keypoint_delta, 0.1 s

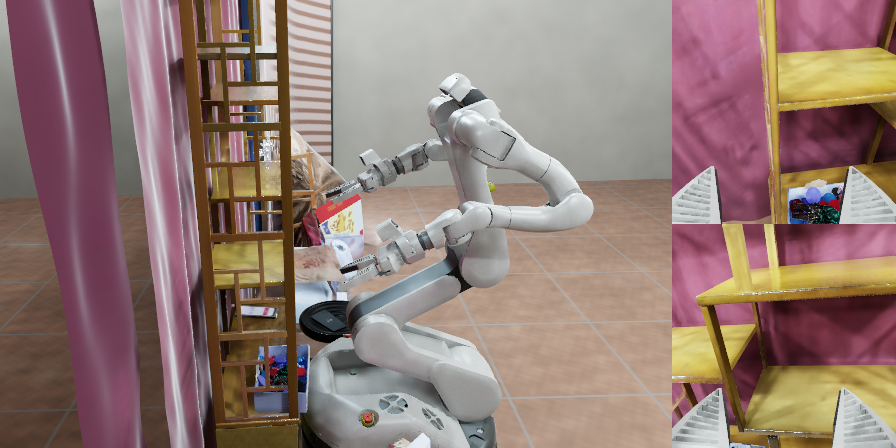R -13 619 1959, -89 37 -26, -24 10 96, 95. L 20 709 1496, -88 48 4, 6 1 100, 105. Camera 1172, 0 34 94, 100 0 0

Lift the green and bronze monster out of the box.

R498489492507494497499499473 L487517503522523503492496522
